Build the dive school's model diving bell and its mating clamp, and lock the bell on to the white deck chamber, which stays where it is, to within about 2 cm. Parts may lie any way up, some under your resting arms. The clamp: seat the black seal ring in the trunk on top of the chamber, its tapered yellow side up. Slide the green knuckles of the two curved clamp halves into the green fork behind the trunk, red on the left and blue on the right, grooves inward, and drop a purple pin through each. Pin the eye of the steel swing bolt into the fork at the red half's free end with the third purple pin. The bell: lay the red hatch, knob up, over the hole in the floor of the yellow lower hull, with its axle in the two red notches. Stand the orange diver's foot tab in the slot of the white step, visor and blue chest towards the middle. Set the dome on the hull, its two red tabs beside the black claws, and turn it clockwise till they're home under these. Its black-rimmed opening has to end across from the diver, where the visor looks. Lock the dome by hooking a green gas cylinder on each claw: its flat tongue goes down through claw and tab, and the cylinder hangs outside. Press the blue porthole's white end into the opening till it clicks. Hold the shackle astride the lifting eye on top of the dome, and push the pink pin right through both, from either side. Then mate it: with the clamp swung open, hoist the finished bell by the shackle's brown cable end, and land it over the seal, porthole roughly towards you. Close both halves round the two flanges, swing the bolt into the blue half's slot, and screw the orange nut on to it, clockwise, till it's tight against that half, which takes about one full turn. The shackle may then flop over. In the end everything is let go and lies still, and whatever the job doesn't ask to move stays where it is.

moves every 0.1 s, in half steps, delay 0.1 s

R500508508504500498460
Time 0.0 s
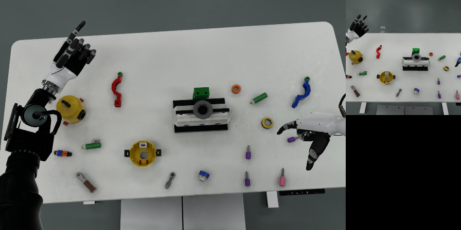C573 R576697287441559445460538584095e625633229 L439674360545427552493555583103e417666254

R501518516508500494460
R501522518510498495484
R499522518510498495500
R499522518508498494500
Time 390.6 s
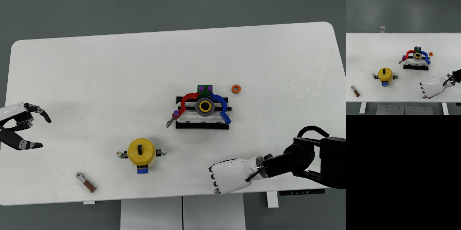C573 R537728265507594465402500481014e604630259 L419684295583551478513520597059e387623221

R484508501
R486512499500496500491
R488512497
R490510497
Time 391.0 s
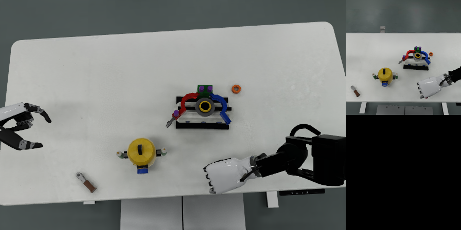C573 R534729265508594467403501477014e600631262 L419684295583551478513520597059e387623221

R490510499500498500491
R492510500
R492506500500498500491
R496508500e488500507
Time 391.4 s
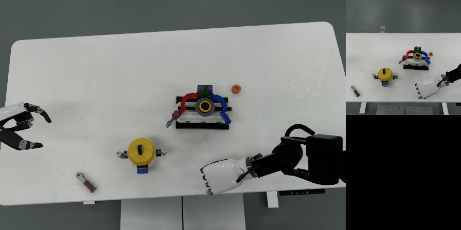C573 R533730265509594467403501476014e599632263 L419684295583551478513520597059e387623221

R498508500e488500507
R498506502
R498506502
R500508500
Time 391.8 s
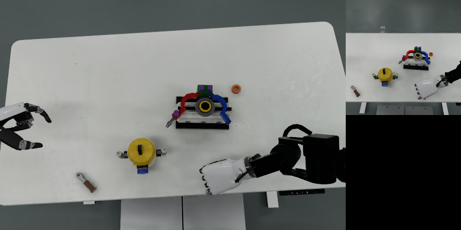C573 R532732265509594467403501476014e597632264 L419684295583551478513520597059e387623221

R500508500
R500508500
R500510500
R500510498
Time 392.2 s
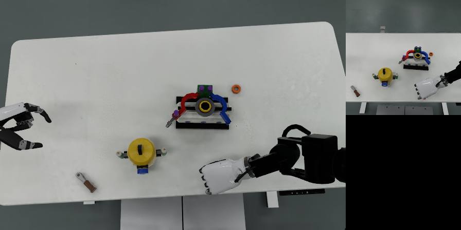C573 R532733265509594467403501476014e597634264 L419684295583551478513520597059e387623221

R500508498
R500508498
R500508500
R500506500
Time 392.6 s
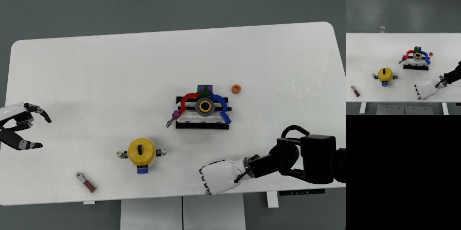C573 R532735265509594467403501476014e597635264 L419684295583551478513520597059e387623221

hold
hold
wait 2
R500504500
R500506500
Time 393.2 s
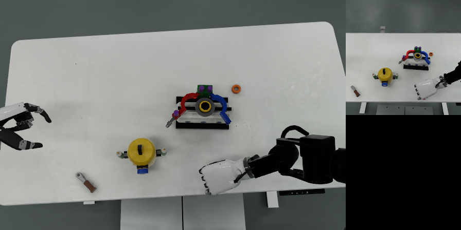C573 R532735265509594467403501476014e596635264 L419684295583551478513520597059e387623221

R500508498
R500508498
R500506500
hold
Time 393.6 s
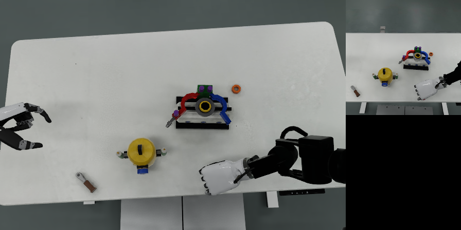C573 R532736265509594467403501476014e596636264 L419684295583551478513520597059e387623221

hold
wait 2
R500502498500500500526
R500502498500500500526
R500500498500500500517
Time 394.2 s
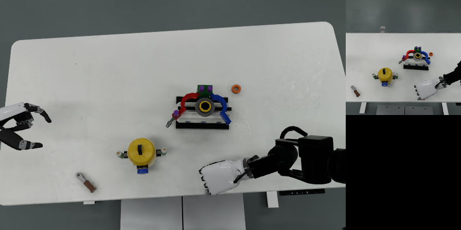C573 R532737265509594467403500476028e596636264 L419684295583551478513520597059e387623221

R500500500500500500505
hold
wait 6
R500488504
R497476510
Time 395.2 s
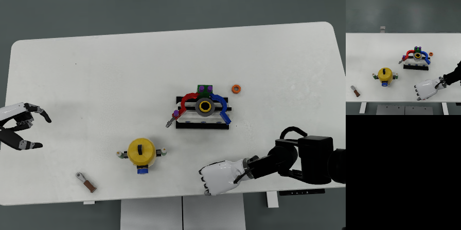C573 R532736265509594467403500476029e596636264 L419684295583551478513520597060e387623221

R497470512
R497470512
R500478508
R492482508498504504500
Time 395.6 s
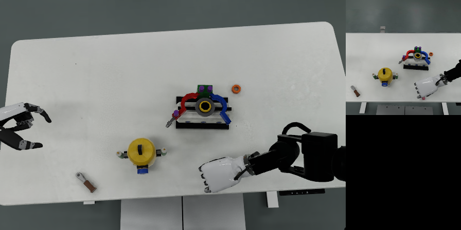C573 R532731267509594467403500476029e597633264 L419684295583551478513520597060e387623221

R484480505492508508500
R480478507492510508500
R482480505492512508500
R488486501494508506500
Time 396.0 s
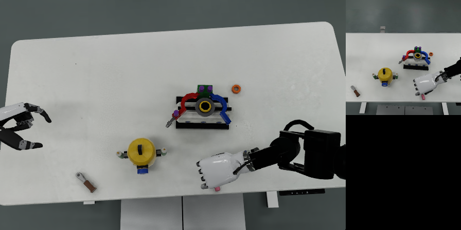C573 R528727268501592461402494484029e597632264 L419684295583551478513520597060e387623221

R486488499494508506500
R478486501489512509500
R476486501487516511500
R480490499489512509500
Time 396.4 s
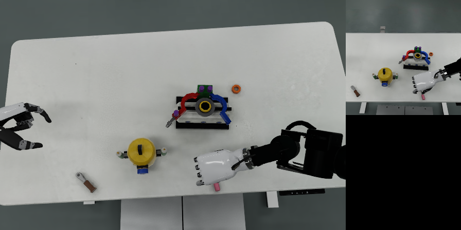C573 R524724268494590456401489491029e598633263 L419684295583551478513520597060e387623221

R480490499490512507500
R476488499489514509500
R474488498489514509500
R478490497489512509500
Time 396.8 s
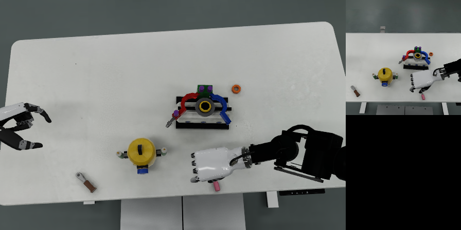C573 R520722269483585451402482502029e598635263 L419684295583551478513520597060e387623221

R478488499489514509500e512520493
R476488499487514511500e513522491
R480490497485516509500
R482492497490512507500
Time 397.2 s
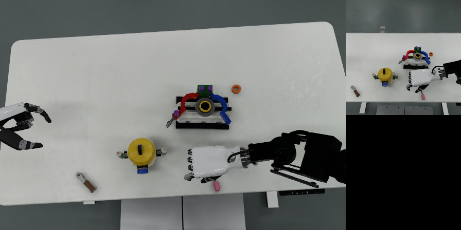C573 R514719269471579446404475515029e600638262 L419684295583551478513520597060e387623221

R478488499489512509500
R474486498487514511500
R474486496487516511500
R478490497489512509500
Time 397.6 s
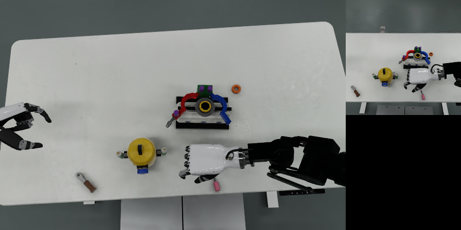C573 R510717269462573444408471525029e600641261 L419684295583551478513520597060e387623221

R478488499489514509500
R474486500487516511500e511528489
R474486498485516511500e511532487
R488498495488512505500
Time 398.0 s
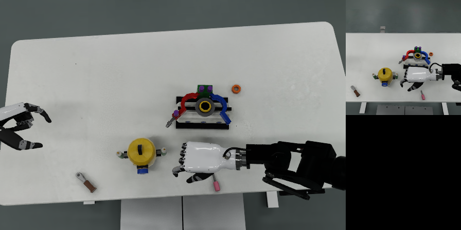C573 R504713270449564443414466539029e602645260 L419684295583551478513520597060e387623221

R486494501488514507500
R480488507483520513500
R484492503485516511500
R486494505481518511500
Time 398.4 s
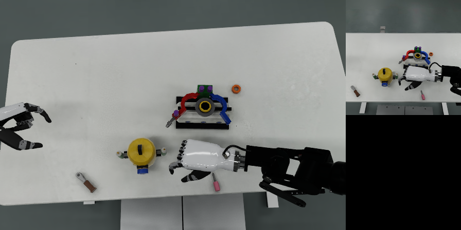C573 R502712271439555443421466551030e602649258 L419684295583551478513520597060e387623221

R483490515477524513500
R487494517473526512500
R493494518473526514500e512538475
R497498520473526512500e512538473
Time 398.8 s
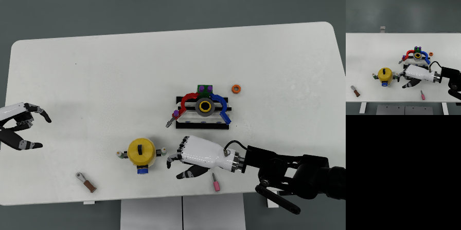C573 R498709275424539448436469570030e603654256 L419684295583551478513520597060e387623221

R503508518469528510500
R501502522471528512500
R497498522473526512500
R495498520473526512500
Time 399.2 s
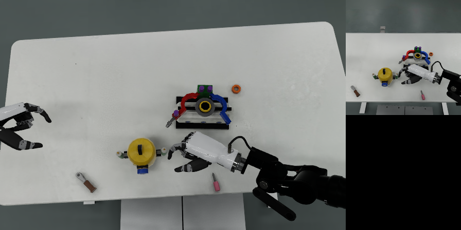C573 R499709280413524456451479585030e605659252 L419684295583551478513520597060e387623221

R497498520473526512500
R499500518473526512500
R499498518473524512500e504530474
R503500516471524512500e506530470
